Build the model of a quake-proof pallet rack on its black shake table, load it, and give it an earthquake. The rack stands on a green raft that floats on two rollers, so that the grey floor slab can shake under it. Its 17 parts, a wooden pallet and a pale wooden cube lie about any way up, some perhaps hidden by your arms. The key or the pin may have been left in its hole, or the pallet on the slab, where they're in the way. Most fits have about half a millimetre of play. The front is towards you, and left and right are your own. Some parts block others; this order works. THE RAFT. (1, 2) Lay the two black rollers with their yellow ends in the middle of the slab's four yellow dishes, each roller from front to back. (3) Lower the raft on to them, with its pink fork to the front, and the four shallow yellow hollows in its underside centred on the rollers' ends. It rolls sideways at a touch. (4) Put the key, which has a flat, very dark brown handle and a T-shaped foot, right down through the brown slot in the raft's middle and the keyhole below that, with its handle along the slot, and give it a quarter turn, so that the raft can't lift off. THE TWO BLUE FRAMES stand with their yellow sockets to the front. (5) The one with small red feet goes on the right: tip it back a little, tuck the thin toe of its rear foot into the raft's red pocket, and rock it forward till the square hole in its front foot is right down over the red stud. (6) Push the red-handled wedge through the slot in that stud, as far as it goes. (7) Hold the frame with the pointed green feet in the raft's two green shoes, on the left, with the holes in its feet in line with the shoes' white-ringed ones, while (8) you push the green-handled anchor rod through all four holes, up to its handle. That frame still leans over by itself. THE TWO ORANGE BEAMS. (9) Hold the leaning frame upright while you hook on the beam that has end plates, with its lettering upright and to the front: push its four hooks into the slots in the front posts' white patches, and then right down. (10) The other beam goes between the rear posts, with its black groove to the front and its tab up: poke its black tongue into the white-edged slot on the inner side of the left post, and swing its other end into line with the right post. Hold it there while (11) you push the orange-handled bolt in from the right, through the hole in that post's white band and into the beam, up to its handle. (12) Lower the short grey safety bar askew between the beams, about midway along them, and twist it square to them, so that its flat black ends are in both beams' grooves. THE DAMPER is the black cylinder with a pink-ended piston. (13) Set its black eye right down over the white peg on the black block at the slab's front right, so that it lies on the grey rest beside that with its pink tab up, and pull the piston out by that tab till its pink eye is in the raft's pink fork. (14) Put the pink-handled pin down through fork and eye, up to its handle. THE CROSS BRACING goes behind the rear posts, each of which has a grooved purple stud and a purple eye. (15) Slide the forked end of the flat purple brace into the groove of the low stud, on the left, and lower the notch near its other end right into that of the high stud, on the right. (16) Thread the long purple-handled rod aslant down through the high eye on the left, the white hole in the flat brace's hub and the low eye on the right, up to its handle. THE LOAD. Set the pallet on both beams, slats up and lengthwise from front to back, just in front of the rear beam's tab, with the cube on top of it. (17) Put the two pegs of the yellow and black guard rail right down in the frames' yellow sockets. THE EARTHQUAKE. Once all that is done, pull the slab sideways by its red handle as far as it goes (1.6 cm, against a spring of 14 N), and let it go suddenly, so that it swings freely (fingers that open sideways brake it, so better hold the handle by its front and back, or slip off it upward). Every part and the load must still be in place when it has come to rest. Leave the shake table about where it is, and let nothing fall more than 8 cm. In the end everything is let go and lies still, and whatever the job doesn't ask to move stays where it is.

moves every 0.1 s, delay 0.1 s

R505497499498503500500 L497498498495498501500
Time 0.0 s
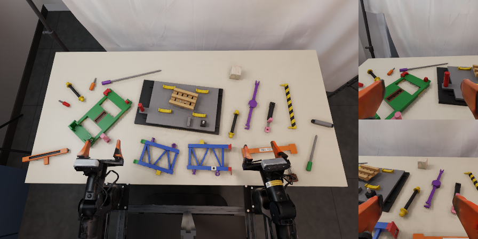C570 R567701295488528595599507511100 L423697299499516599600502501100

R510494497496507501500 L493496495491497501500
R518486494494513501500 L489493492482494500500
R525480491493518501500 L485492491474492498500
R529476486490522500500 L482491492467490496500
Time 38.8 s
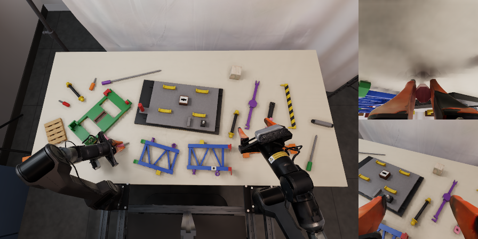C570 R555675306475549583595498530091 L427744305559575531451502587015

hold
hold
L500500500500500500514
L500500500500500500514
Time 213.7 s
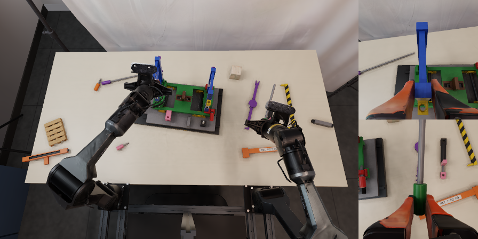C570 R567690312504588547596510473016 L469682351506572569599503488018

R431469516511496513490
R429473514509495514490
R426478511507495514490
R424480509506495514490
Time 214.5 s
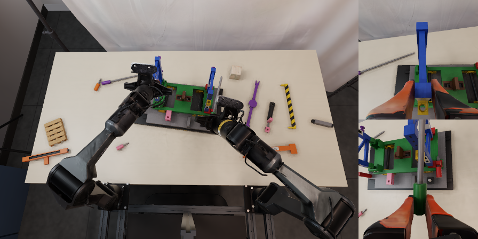C570 R519684314477584550593534486016 L469682351506572569599503488018

R423508494500496509490
R425513492499496509490
R428519489498496508490
R429523487497496507490
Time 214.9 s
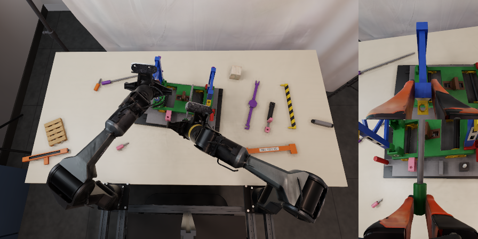C570 R496692310471585544592538488016 L469682351506572569599503488018

R433529486497497506490
R436534485497497505490
R444537485496498504490
R449537486496499504490
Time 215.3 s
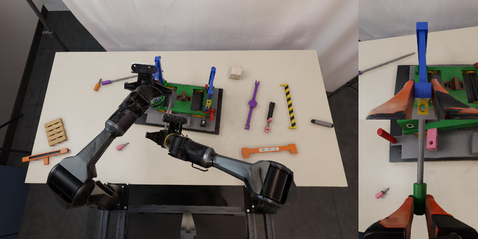C570 R476707304469588537592538488016 L469682351506572569599503488018

R458532489497500504490
R464528492497500504490
R474518502498500504490
R481510512499500504490
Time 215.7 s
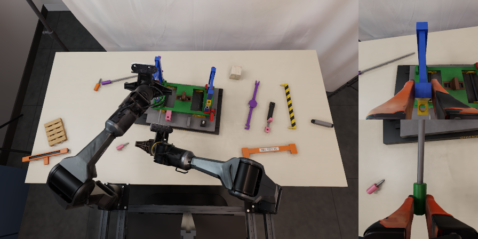C570 R466723300471590531593535487016 L469682351506572569599503488018

R488500515501499504490
R494495517502499503490
R494490513502499503490
R492488510502499504490
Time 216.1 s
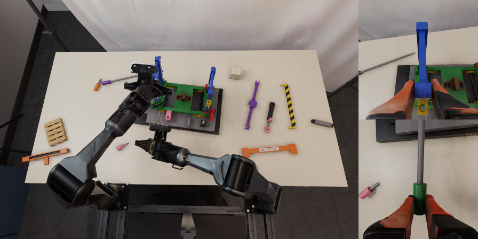C570 R464728302472591529593533486017 L469682351506572569599503488018

R492487507502499504490
R492487506502499504490
R492487506502500504490
R493488506502500504490
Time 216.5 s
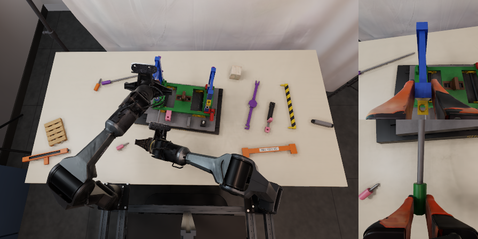C570 R464728303471591529593533487017 L469682351506572569599503488018

R494490505502500504490
R496492503502500503490
R497493502
R498494502
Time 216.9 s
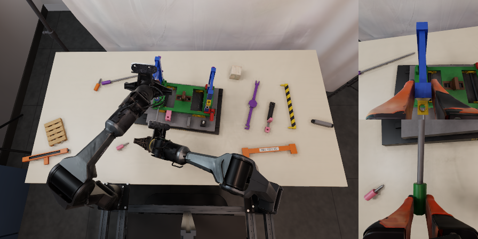C570 R463727304470591529593535487017 L469682351506572569599503488018

R499495501
R499497500
R500498500
hold
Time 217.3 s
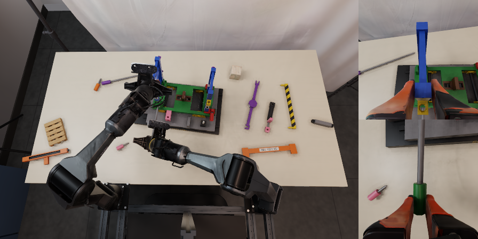C570 R462726304468590531592537487017 L469682351506572569599503488018

hold
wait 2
L499500500
L498499499501500499490
L497500499
